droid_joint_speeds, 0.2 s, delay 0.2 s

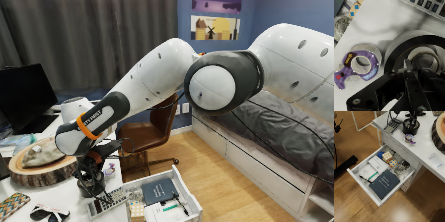R joints 40 61 3 -65 -4 127 12, 569 510 28, 0 -1 -100, -54 84 -1, 7. Camera -15 442 526, 85 -38 -37, -42 -91 -3

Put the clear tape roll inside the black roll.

[-0.03, -0.03, 0.01, -0.03, 0.04, -0.01, -0.01, 0.75]
